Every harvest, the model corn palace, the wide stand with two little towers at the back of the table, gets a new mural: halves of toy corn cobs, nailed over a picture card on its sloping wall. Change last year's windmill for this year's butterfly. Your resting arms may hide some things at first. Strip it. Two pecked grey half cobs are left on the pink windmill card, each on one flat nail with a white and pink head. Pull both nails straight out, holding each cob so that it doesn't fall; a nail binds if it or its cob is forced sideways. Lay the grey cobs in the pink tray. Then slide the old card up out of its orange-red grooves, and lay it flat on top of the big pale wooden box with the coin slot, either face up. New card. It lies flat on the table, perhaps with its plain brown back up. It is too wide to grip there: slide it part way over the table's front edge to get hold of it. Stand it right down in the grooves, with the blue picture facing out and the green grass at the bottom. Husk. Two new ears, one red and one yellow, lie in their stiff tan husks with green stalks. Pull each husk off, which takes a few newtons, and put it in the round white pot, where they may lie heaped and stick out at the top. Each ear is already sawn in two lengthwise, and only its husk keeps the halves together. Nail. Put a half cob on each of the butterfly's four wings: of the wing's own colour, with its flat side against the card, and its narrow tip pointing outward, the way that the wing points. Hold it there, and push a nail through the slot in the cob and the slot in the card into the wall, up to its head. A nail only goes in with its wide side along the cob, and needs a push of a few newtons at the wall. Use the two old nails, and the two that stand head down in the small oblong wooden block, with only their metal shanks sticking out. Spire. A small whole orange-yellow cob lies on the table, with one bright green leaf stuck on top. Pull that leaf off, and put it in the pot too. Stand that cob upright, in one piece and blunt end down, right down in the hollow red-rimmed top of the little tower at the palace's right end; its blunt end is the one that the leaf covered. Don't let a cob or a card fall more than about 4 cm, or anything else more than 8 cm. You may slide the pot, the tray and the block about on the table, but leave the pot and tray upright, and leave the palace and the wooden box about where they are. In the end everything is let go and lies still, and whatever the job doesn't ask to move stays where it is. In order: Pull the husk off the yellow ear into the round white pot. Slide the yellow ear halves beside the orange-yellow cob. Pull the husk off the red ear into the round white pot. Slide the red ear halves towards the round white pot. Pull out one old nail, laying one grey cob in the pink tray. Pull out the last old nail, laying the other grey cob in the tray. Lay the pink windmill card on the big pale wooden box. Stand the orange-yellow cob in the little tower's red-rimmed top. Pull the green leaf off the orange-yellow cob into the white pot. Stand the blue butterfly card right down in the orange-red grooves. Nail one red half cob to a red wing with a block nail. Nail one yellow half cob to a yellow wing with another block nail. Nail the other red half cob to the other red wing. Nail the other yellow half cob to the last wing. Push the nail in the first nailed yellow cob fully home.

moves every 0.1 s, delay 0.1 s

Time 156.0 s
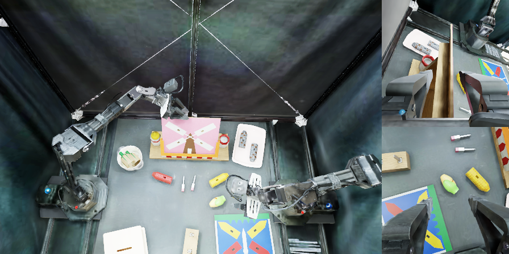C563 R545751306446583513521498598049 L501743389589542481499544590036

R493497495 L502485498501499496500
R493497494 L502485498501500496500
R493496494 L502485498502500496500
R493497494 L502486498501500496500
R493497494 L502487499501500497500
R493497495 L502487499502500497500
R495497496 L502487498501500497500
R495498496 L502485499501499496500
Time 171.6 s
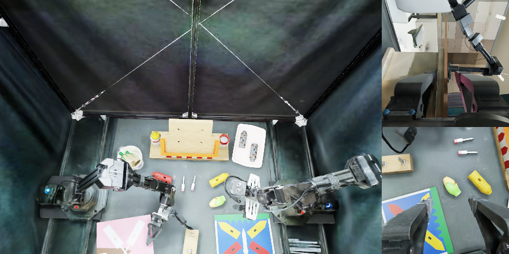C563 R543750305444582512520499598049 L464781264471500404499600500024

L506497501498498498500
L505497501499498498500
L505497500498498498500
L505498500499498498500
L505497500499498498500
L504498500499498498500
L504498500499498498500
L504498500
L504498500
L504497501
L504498500
L504498500
L504497501
L503498500
L503498500
L503497500
R500500499500500500506 L516498507
R500499499500500500506 L530498514
L533496512502499505500
L530493508506500511500
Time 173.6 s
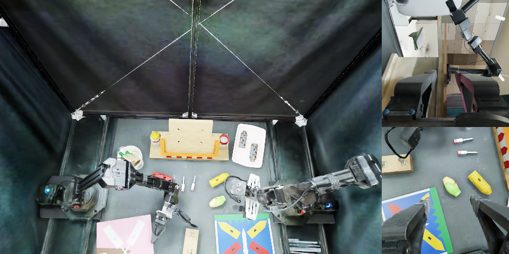C563 R543750305445582512520499598054 L469781266472500404498600501024

L522487497512500520500
L517483490517499527500
L514476485521498528500
L514468482523497525500
L514460485526493520500
